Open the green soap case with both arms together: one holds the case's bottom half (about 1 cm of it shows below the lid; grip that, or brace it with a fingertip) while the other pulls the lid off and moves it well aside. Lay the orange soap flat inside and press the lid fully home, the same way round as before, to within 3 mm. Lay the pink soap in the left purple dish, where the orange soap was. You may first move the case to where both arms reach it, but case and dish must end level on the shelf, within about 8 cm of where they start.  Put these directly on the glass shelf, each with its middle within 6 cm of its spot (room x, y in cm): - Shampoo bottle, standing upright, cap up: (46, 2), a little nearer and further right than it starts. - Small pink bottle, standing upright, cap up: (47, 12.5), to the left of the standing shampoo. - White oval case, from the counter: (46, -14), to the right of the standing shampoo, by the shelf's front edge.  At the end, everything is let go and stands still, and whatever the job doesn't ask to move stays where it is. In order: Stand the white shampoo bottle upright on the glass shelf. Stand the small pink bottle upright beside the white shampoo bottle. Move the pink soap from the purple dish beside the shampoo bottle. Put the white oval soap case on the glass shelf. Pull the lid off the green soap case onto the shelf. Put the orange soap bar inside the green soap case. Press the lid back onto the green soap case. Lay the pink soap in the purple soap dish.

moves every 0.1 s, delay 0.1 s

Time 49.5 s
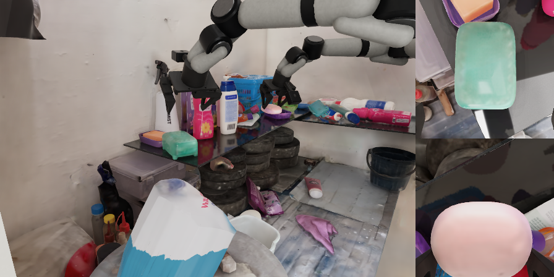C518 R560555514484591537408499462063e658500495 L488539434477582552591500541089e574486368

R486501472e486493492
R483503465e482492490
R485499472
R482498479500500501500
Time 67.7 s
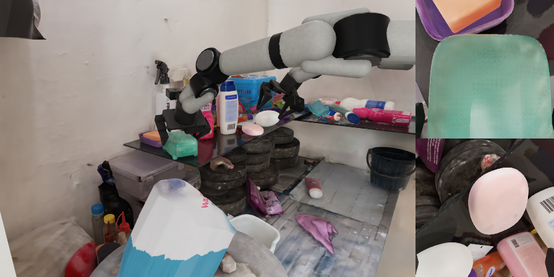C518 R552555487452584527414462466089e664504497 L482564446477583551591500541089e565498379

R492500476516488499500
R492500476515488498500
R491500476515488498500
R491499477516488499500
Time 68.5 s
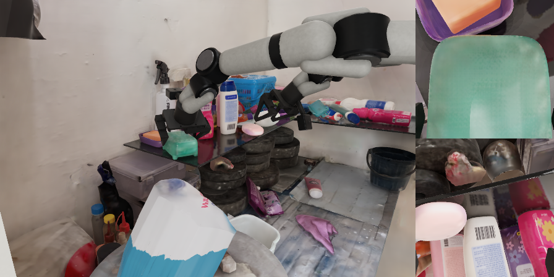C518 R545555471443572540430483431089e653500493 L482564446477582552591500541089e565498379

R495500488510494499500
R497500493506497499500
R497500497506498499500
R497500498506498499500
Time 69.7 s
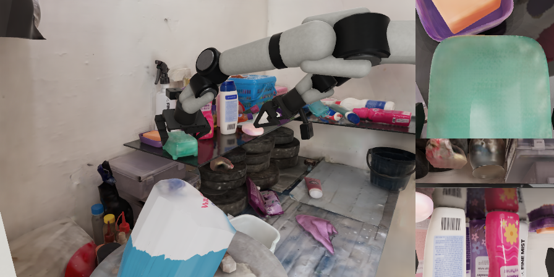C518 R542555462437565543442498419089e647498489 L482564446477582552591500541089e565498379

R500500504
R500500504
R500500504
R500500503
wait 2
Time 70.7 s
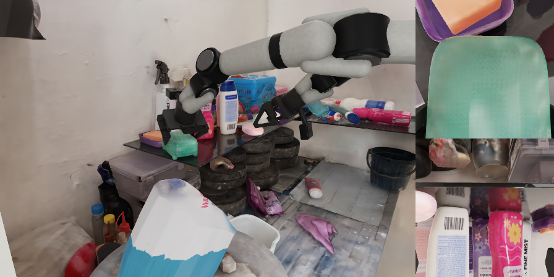C518 R542555462438565545441499419089e647498489 L482564446476582552591500542077e565498379

L500500500499500500485
L500500500500500500485
R495504487503498504500 L506499497500498500490
R490509473506497508500 L512498494500495500490
R489514462506496508500 L516498492500494500490
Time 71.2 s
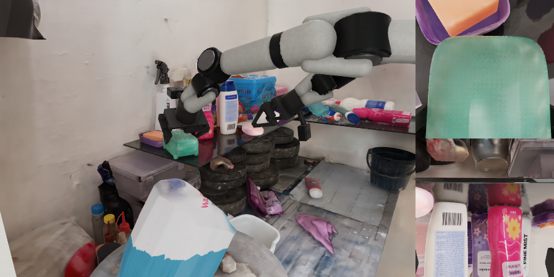C518 R540556460434558548441500419089e644499488 L485562448475581553590500543077e565497377

R493509471503496506500 L508500488499496500490
R492509473503497506500 L508504487498493499490
R489510473505498509500 L511505488498489499490
R488514462506496509500 L516505489499488499490
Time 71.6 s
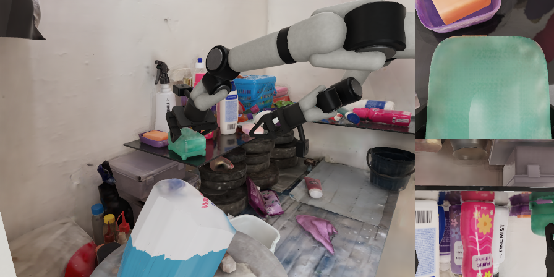C518 R536559449427546550444499417089e635502483 L488562445469581549585500552077e567495372

R493509471503496505500 L510504491499492499490
R490508476504498507500 L510504489499491499490
R485510476507499511500 L513504487499487499490
R487515470506498509500 L515505489499488499490
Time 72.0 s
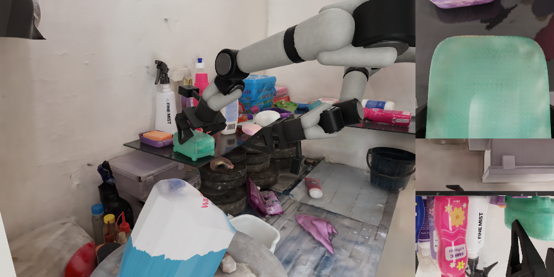C518 R531563440421532552445500416089e624507476 L494562442463582544577500564077e568493368

R485512469505498510500 L513505490499489500490
R483509477506500511500e474512466 L512506489499489500490
R486512481506500509500e478510467 L513506490499490499490
R492505483503499505500 L508506492499494499490
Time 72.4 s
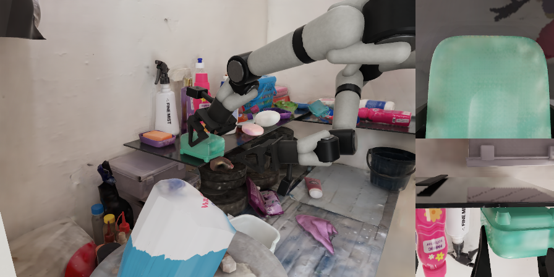C518 R525568432417516554446500416089e614513465 L498562440457582538566500575077e570492365

R492503487502499505500 L503505495
R492505491503500505500 L500505495e504496504
R493507494503501504500e491506481 L500505496e504495505
R495505489501500504500e492503481 L500504497
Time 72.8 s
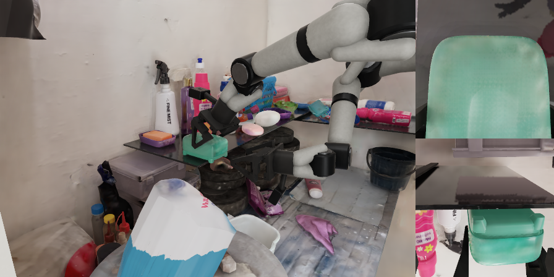C518 R522569428416508554446500416089e610516458 L499562438455582537564501577077e571491364

R495503491501500503500 L502505500
R495503494501500503500 L501504499
R496504495501500502500 L500503498
R496505494502500502500
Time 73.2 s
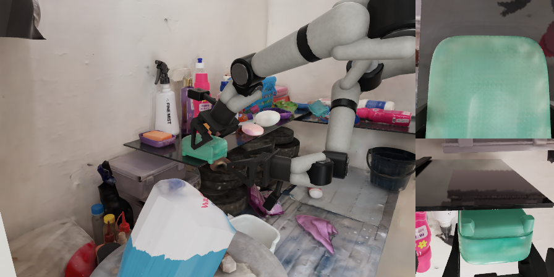C518 R520570426416503555445500416089e608518453 L499563437456582536564501577077e571491365

R497503494
R499503497
R500502498
hold
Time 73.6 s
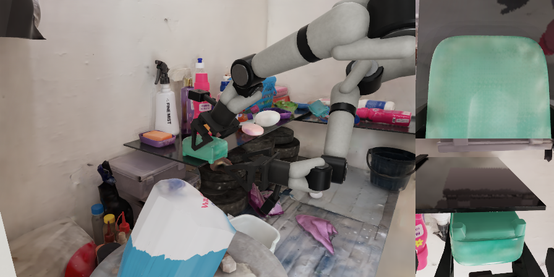C518 R519571425416501555445500416089e607520452 L499563438456582536565500576077e571491365

hold
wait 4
R489501504500505501500
R480501507500509501500
R480502506500509500500
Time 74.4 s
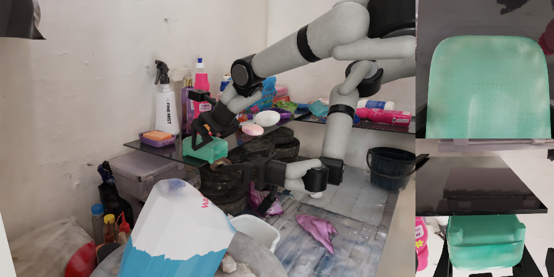C518 R515571427420499559441500420089e607522450 L499563438456582536565500576077e571491365

R487502501499506499500
R489500501498503500500
R490499503
R490500505498501499500
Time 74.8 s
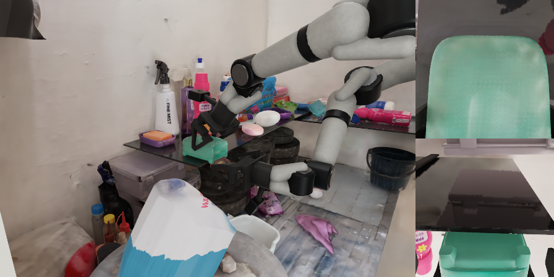C518 R511572429423498564436500423089e605526447 L499563438456582536565500576077e571491365

R493500502
R494499502
R493499502
R492498504
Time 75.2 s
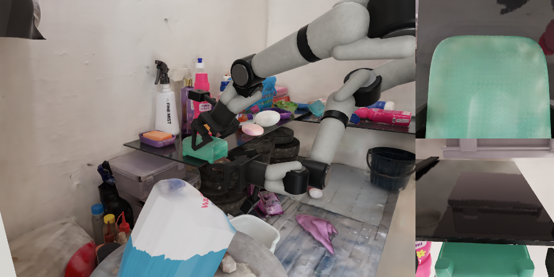C518 R508572430424499564436500424089e605527447 L499563438456582536565500576077e571491365

R492498504
R495499502
R497500501
R498500499
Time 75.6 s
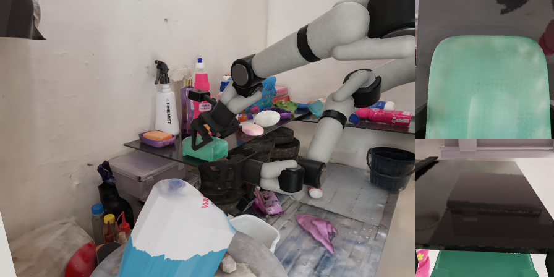C518 R507572432424500565435500424089e605527447 L499563438456582536565500576077e571491365

R498499499499500500495
R498498499499500500495
R498499499499500500490
R498499499499500500490
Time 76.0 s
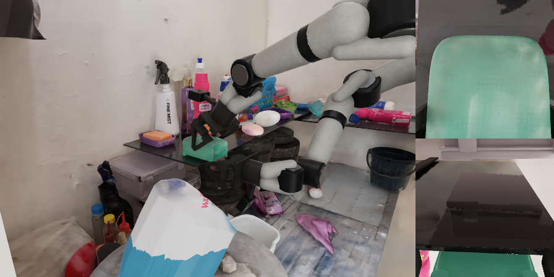C518 R507572432424500565435500424081e605527447 L499563438456582536565500576077e571491365

R499500500500500500490
R500500500500500500490
R500500500500500500490
R500500500500500500490
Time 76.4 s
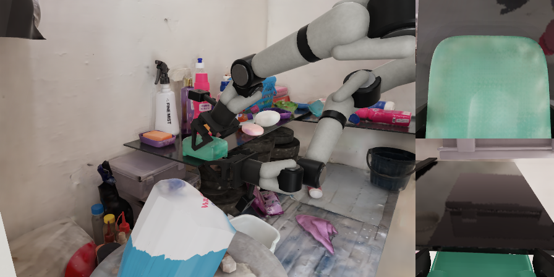C518 R506572432424500565435500424071e605527447 L499563438456582536565500576077e571491365

R500500500500500500495
R500500500500500500495
R500500500500500500495
R500500500500500500505
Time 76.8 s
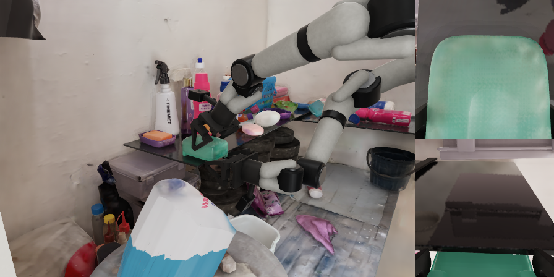C518 R506572432424500565435500424071e605527447 L499563438456582536565500576077e572490365

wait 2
L500489500
L500479500
L503471504
L506470510501502501490
L514482520501507500490
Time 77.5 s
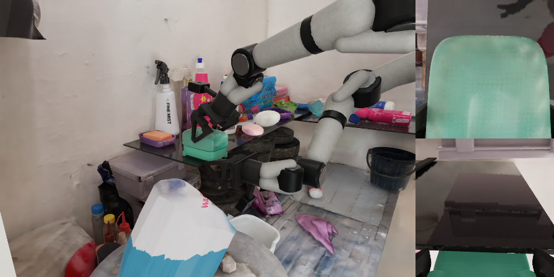C518 R506572431424500564436500424071e605527447 L500555438456582537565501576077e573488365

L521494528500511500490
L524500532499513500490
L526502533499513499490
L525499534500513500490
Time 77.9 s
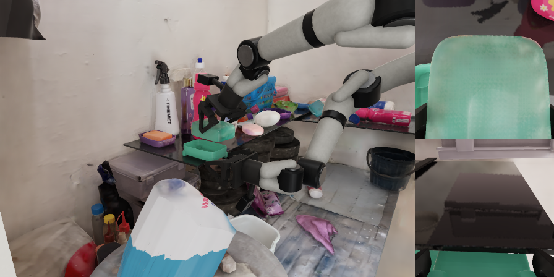C518 R506572431424500564436500424071e605527447 L506554448462582543574500567077e574487368

L525500532500512500490e503496515
L524508529499511500490e501498515
L519512525499510500490
L515515519500508500490
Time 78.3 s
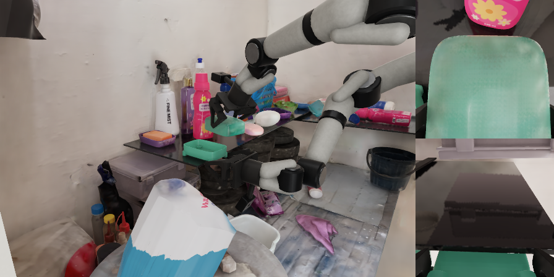C518 R506572431424500564436500424071e605527447 L515556459468582547583500555077e574486372

L510517511500505500490
L506517505
L502517500
L503515500
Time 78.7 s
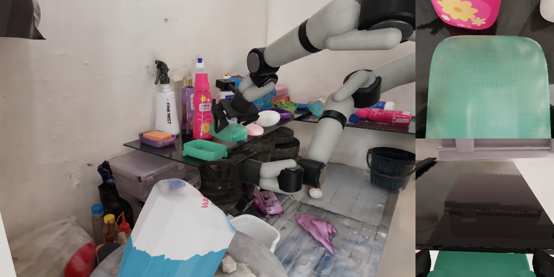C518 R506572431424500564436500424071e605527447 L516561462470582549585500552077e572488374

L503511502
L503507502
L502507501
Re500504504 L502508500
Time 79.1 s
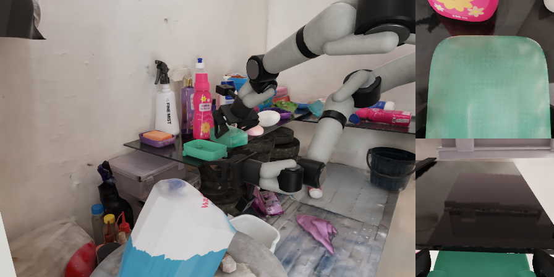C518 R506572431424500564436500424071e605527447 L517564462470582549585500552077e572489374

Re500504504 L502510500
L502510500
R501501502 L502506501
L502503501e502498504
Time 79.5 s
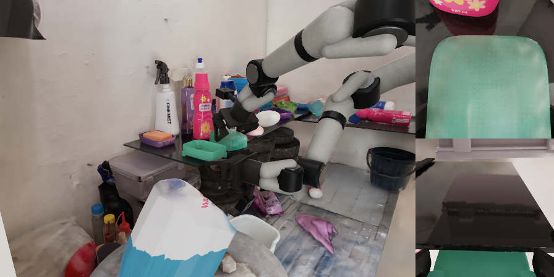C518 R506572431423500564436499423071e605528448 L517566462470582549585500552077e571490375

L502502501
L503502501
L503502501
L503502501
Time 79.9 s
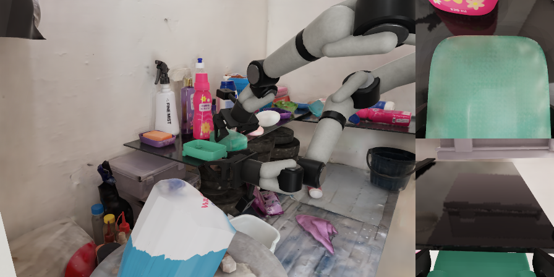C518 R506572431423500564436499423071e605528448 L517567462469582549586501552077e572489375

L502501501
L501501501
L502501501
hold
hold
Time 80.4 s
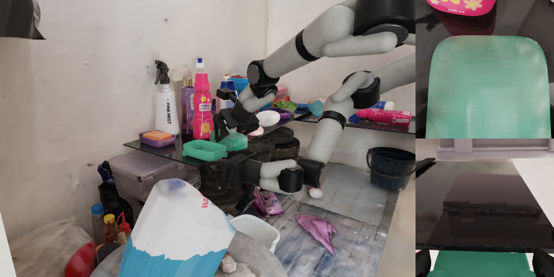C518 R506572431423500564436500423071e605528448 L517567462470582549586501552077e572489376

hold
L500501500500500499514
L500501500500500499513
L500500500500500500511
L498499499
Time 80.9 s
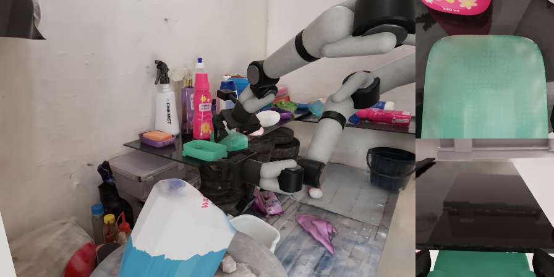C518 R506572431423500564436500423071e605528448 L518567463471582549586500551088e572489375

L498499499
hold
L499499499
L501478495
L504458491
L486453493505495504500
L469461499510492508500
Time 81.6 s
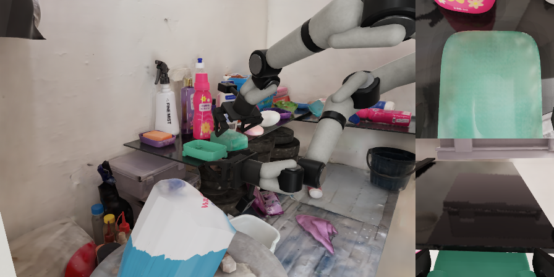C518 R506572431423500564436500423071e605528448 L517556460468581549585501553088e574487374

L461482500509490508500
L461491500508490507500
L469496502507492506500
L471494504508493506472
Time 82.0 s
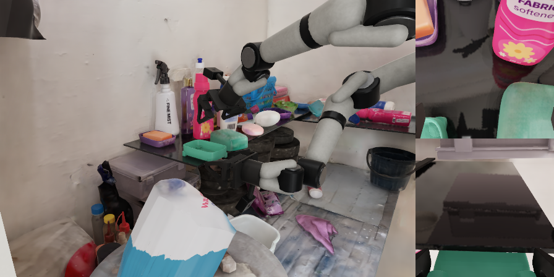C518 R506572431423500564436500423071e605528448 L502551459453571552577503564088e573488373

L467492506509492507472
L469493504507493506484
L470494504506493506500
L470493505507493507500
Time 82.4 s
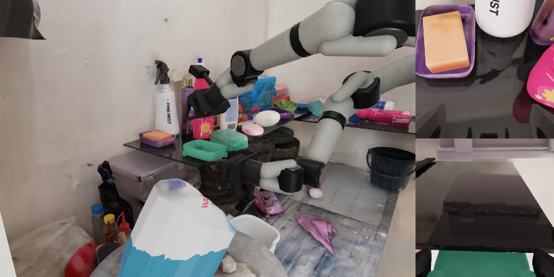C518 R506572431423500564436500423071e605528448 L489549460442562553569502572059e570491375

L472493505507494507500
L484498503504497504500
L487497504503497503500
L486494504504497504500
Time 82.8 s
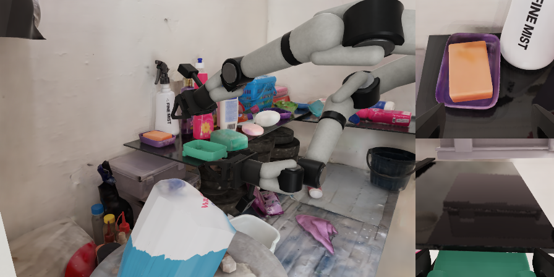C518 R506572431423500564436500423071e605528448 L481548460435555553564502577059e568494378

L485494504504497504500
L488497503503497503500
L490496503502498503500
L493496504502499503500
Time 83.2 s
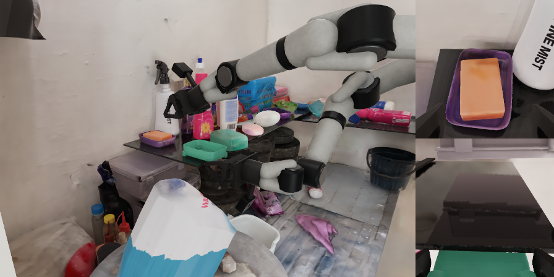C518 R506572431423500564436500423071e605528448 L476547461431550552561501579059e567496379

L493495503502499502500
L493496503502498502500
L493496503502498502500
L494497504502499502500
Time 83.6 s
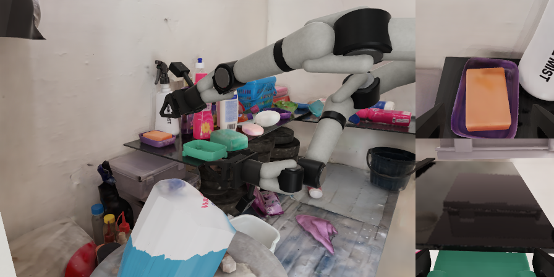C518 R506572431423500564436500423071e605528448 L473546461429548551559501581059e566497381

L497497503
L499497503
L500496503
L500496503
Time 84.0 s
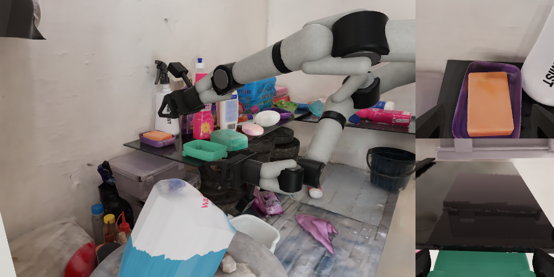C518 R506572431423500564436500423071e605528448 L472546461428547551558501581059e566498381

L500496503
L500497503
L500498502
hold
hold
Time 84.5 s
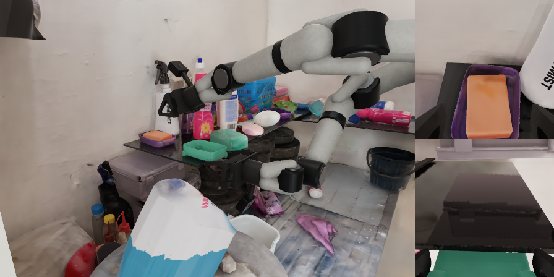C518 R506572431423500564436500423071e605528448 L472545462428546552559501581059e565499383

L492511506499498499500
L484521511499497498500
L484529513498497497500
L490529512497499496500
L496516508498500497500
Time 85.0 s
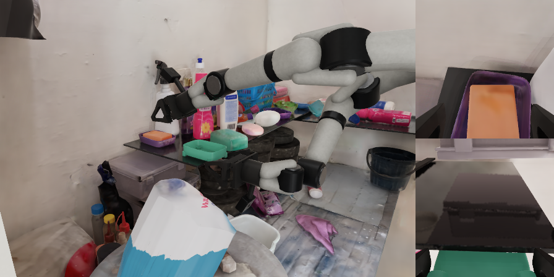C518 R506572431423500564436500423071e605528448 L465553465426548548555501584059e564504390

L497512506
L495511504
L495514503499499498500
L497514503
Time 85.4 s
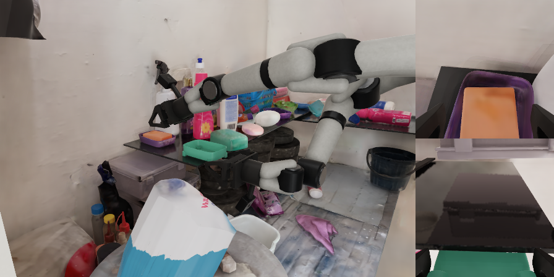C518 R506572431423500564436500423071e605528448 L463557467426549547554501584059e564508396

L498509504
L498508503
L498509502
L498509501
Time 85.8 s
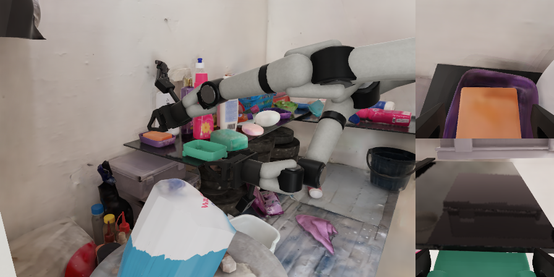C518 R506572431423500564436500423071e605528448 L462559468426549547554501584059e564511399

L499508502
L500506501
L501504501e503501506
L500502500e503500505
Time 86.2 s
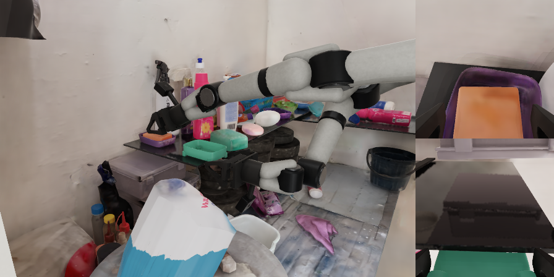C518 R506572431423500564436500423071e605528448 L461561469427550547554500584059e564513401

hold
hold
hold
hold
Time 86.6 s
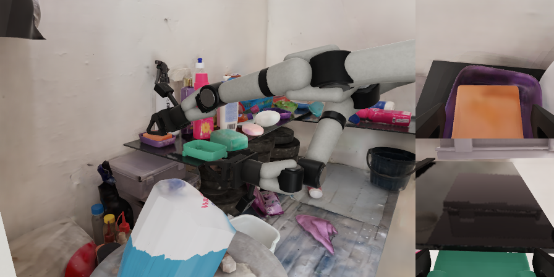C518 R506572431423500564436500423071e605528448 L461561469427550547554501584059e565513402

hold
hold
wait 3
L501502500501500502500
L501504500503500504500
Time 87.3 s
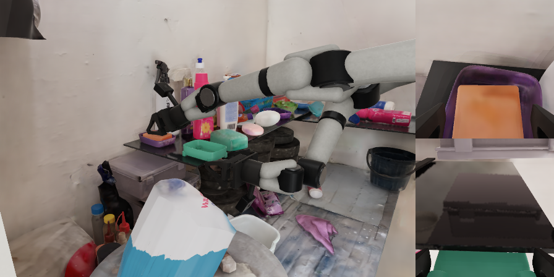C518 R506572431423500564436500423071e605528448 L462561470427549547555500584059e565513402

L501508501502500503500
L498509496501499502500
L497509495
L498509496
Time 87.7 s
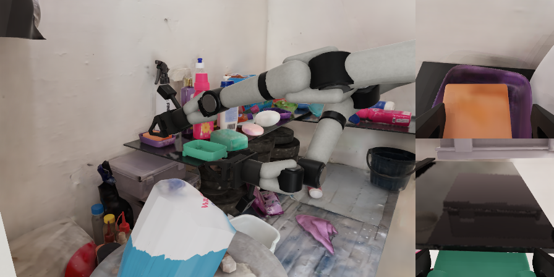C518 R506572431423500564436500423071e605528448 L462562471426545549555500583059e564513400

L500509498
L500509498
L501509497499499500495
L501509497499499499495
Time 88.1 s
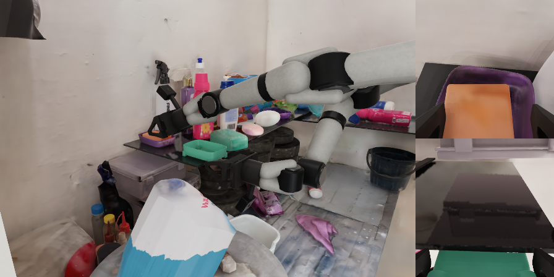C518 R506572431423500564436500423071e605528448 L462562471425545549555500584058e564514400

L501509498499500499490
L501508499499500499490
L501507499499500499490
L501506498499500499490
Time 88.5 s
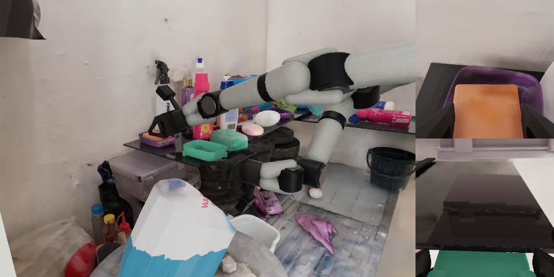C518 R506572431423500564436500423071e605528448 L461563469424544548554500584044e564514400

L501506499499500499490
L502506500499500499494
L501506499
L502506500
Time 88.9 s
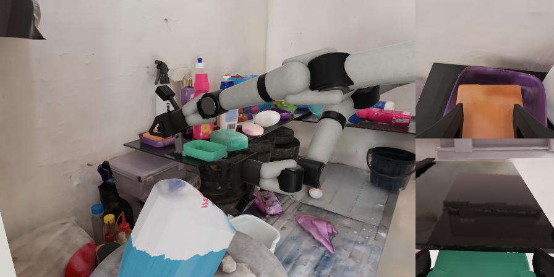C518 R506572431423500564436500423071e605528448 L461563469424544548554500584034e564513399

L502505500
L502505500
L502492500
L502479500
L512465492500501500500
L520452484502502502500
L519455474503501504500
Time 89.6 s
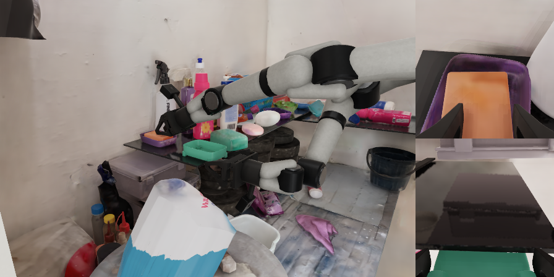C518 R506572431423500564436500423071e605528448 L470561469430551550558500581034e564508393

L514463468503500505500
L519480470502501503500
L512484483502501502500
L512479485503501503500
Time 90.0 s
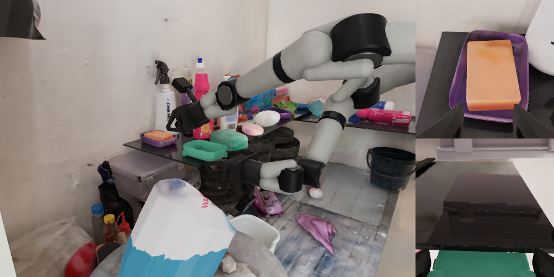C518 R506572431423500564436500423071e605528448 L477557457430550551560501580034e566498377

L518478482504501504500
L524481477503502503500
L510481482503500503500
L510479484503501504500
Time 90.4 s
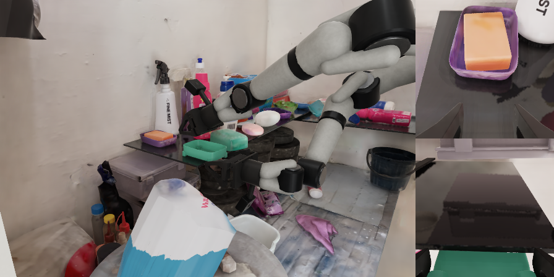C518 R506572431423500564436500423071e605528448 L486557449432550554562500578034e569494368

L517479482503502505500
L525483480502503504500
L511481484503501504500
L506485490503501504500
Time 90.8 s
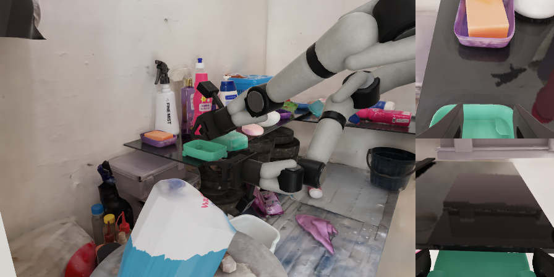C518 R506572431423500564436500423071e605528448 L495557442434550556565499576034e573491360

L505492493503501504500
L509498495502502503500
L505494495502501504500
L501490498502500504500
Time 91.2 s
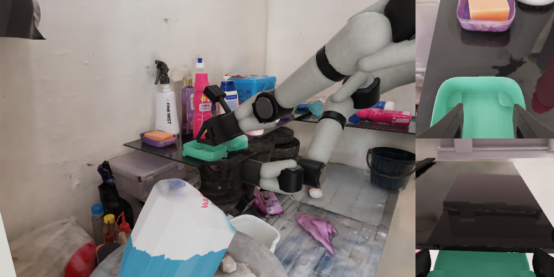C518 R506572431423500564436500423071e605528448 L499560439434549557566500575034e575491356

L498490501502500503500
L496491502503500503500
L496493502503500504500
L496494502502500503500
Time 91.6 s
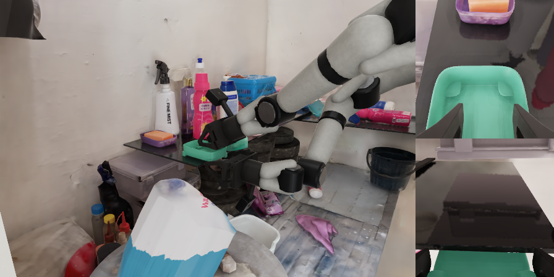C518 R506572431423500564436500423071e605528448 L499562439434548558566500575034e574491356

L497494503501500503500
L496493503502500503500
L495492502502500503500
L496492502501500503500
